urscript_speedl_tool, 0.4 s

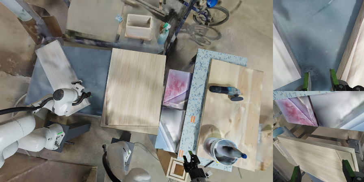R 366 1055 -315, -11 69 71, -35 64 -68, 70. L -402 1155 113, 18 98 7, 94 -20 27, 36. Camera 1287, 0 99 14, 100 0 0

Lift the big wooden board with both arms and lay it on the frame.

speedl(in_tool([-0.169, 0.123, 0.151, 0.70, -0.46, -0.60]), a=5) # right
rq_move(24) # right
speedl(in_tool([0.097, 0.099, 0.005, -0.70, -0.16, 0.15]), a=5) # left
rq_move(120) # left
